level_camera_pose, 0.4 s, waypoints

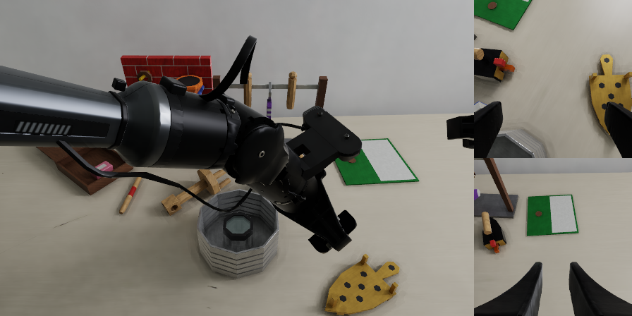R 287 221 311, 1 67 74, 100 1 -2, 23. L 103 335 307, 48 80 35, 47 10 -87, 93. Camera 452, -1 62 78, 100 2 0
R572555328501567574600501498023 L526584327548580535547510413093

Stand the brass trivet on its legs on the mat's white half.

R579548312508570571599501487024 L539593311526596514549499413094
